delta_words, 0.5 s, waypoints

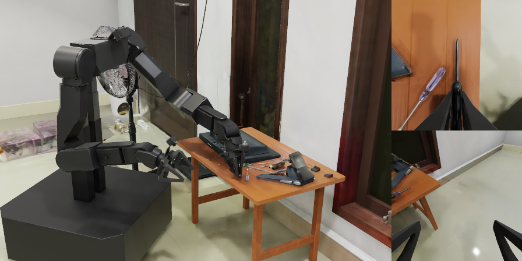R -35 701 1478, 89 34 -32, -34 1 -94, 99. L 166 777 1640, 21 89 -40, -87 -1 -49, 13. Camera 805, 0 34 94, 100 0 0

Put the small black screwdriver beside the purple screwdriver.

L down 6 near 16 tipright 1 close 13
